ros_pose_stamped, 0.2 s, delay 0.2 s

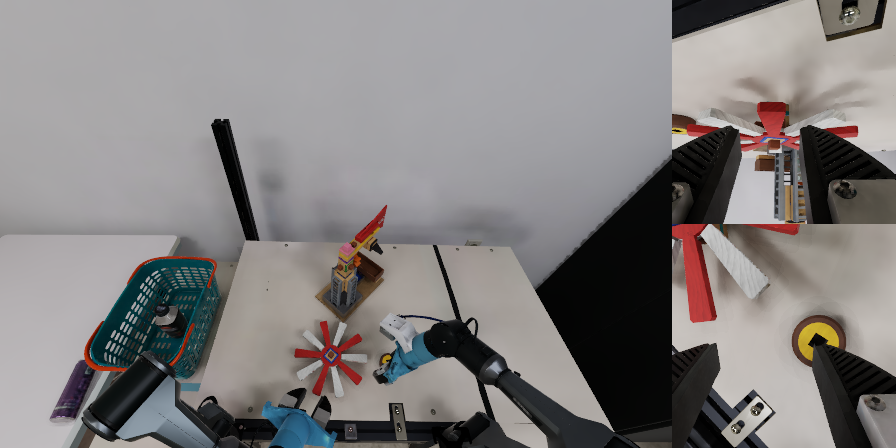R 155 -120 83, 6 38 -92, 67 -70 -24, 67. L 79 71 79, 65 -24 -72, 35 94 0, 39. Camera -87 36 853, 70 -2 -71, 1 -100 3
right_pose: {position: {x: 0.1550, y: -0.1203, z: 0.0827}, orientation: {x: -0.917, y: -0.349, z: -0.098, w: 0.167}}
right_gripper: {position: 0.0671}
left_pose: {position: {x: 0.0789, y: 0.0710, z: 0.0791}, orientation: {x: 0.163, y: 0.912, z: -0.066, w: 0.371}}
left_gripper: {position: 0.0386}

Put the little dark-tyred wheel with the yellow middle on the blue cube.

right_pose: {position: {x: 0.1651, y: -0.1386, z: 0.0675}, orientation: {x: -0.933, y: -0.332, z: -0.103, w: 0.096}}
right_gripper: {position: 0.0682}
left_pose: {position: {x: 0.0787, y: 0.0711, z: 0.0795}, orientation: {x: 0.163, y: 0.912, z: -0.066, w: 0.371}}
left_gripper: {position: 0.0391}
